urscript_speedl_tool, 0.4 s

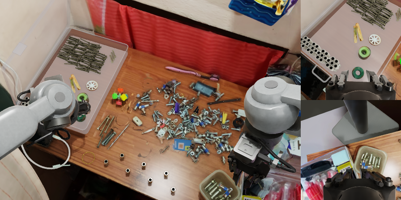R 229 797 197, 4 97 -24, -81 18 55, 20. L -227 868 438, -7 91 40, 96 -5 27, 47. Camera 914, 0 87 49, 100 0 0

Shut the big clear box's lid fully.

speedl(in_tool([0.000, 0.000, 0.000, 0.00, 0.00, 0.00]), a=5) # right
rq_move(197) # right
speedl(in_tool([0.153, 0.007, -0.173, -0.13, 0.23, 0.23]), a=5) # left
rq_move(95) # left
